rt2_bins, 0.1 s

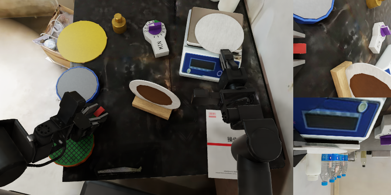R 589 -194 83, 94 30 -16, 15 4 99, 8. L 326 144 25, 66 -34 -67, -46 -89 -1, 39. Camera 155 -53 719, 35 9 -93, 25 -97 0

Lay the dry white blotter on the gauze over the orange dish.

0 128 128 128 128 128 128 255 128 128 128 128 128 128 160
